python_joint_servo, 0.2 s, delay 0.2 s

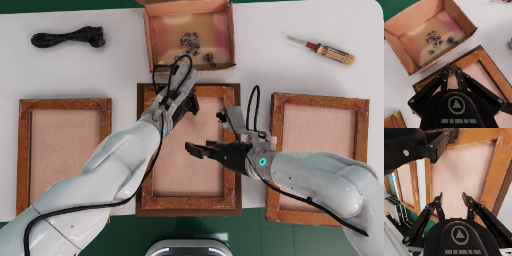R joints 85 -64 -68 61 -95 -57 110, 458 -32 50, 15 49 -86, 9 -87 -49, 60. L joints -92 84 90 -44 120 35 -109, 617 -8 41, 49 -29 -83, -51 -86 -1, 16. Camera 447 -6 856, 7 -1 -100, 0 -100 1
right.servo_j([1.492, -1.123, -1.181, 1.069, -1.658, -0.997, 1.912])
right.gripper.move(0.060)
left.servo_j([-1.610, 1.470, 1.576, -0.762, 2.090, 0.617, -1.897])
left.gripper.move(0.016)

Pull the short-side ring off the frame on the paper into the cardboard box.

right.servo_j([1.489, -1.124, -1.187, 1.065, -1.663, -0.999, 1.915])
left.servo_j([-1.628, 1.448, 1.576, -0.820, 2.107, 0.638, -1.934])
left.gripper.move(0.000)
